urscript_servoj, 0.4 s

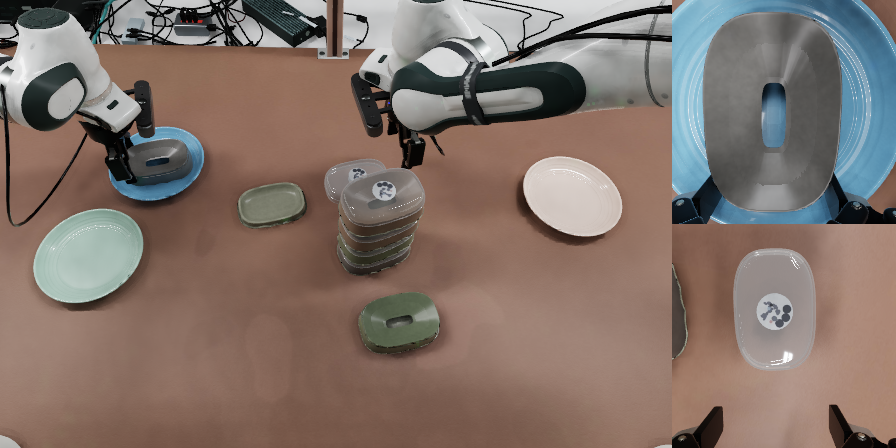R joints 20 43 18 -86 -17 128 -62, 599 -128 85, 4 -1 -100, 97 26 3, 88. L joints 4 33 -14 -115 14 145 55, 595 435 24, 0 0 -100, -97 -26 0, 84. Camera 0 0 802, 51 0 -86, 1 -100 1
servoj([0.3457, 0.7582, 0.3082, -1.4959, -0.2919, 2.2305, -1.0737]) # right
rq_move(2) # right
servoj([0.0693, 0.5673, -0.2425, -2.0056, 0.2524, 2.5288, 0.9671]) # left
rq_move(12) # left

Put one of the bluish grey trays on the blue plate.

rq_move(0) # right
servoj([0.0722, 0.5649, -0.2466, -2.0065, 0.2469, 2.5246, 0.9705]) # left
rq_move(53) # left
